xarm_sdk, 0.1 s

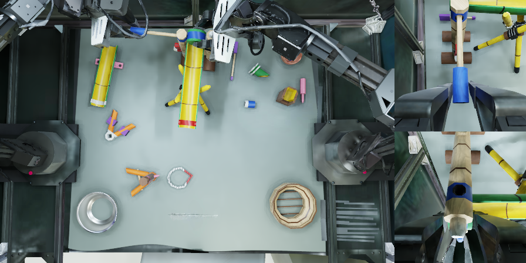R 300 -5 195, 16 55 -82, -99 11 -12, 30. L 320 156 188, -6 -65 -76, -99 13 -3, 17. Camera 3 -2 854, 7 0 -100, 0 -100 0
right.set_servo_cartesian([300.0, -4.9, 194.8, -171.3, 34.4, -91.4])
right.set_gripper_position(417)
left.set_servo_cartesian([319.5, 155.8, 187.7, -177.5, -40.6, -99.0])
left.set_gripper_position(239)

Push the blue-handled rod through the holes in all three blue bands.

right.set_servo_cartesian([302.9, -4.8, 195.0, -171.2, 33.9, -91.5])
right.set_gripper_position(0)
left.set_gripper_position(174)
